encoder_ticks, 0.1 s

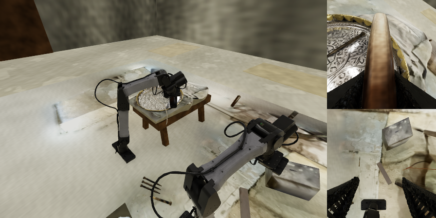R joints -14 76 99 -84 -5 -13, 272 -360 322, 49 -2 -87, -1 -100 2, 94. L joints -28 97 111 -76 -42 -66, 381 240 331, 62 42 -66, 68 -71 19, 49. Camera -287 -409 847, 55 62 -56, 74 -67 0
1886,2910,3171,1096,1988,1903,94,1732,3152,3312,1184,1574,1297,49

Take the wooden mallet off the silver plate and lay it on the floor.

1886,2910,3171,1096,1988,1903,94,1740,3137,3298,1193,1580,1313,6
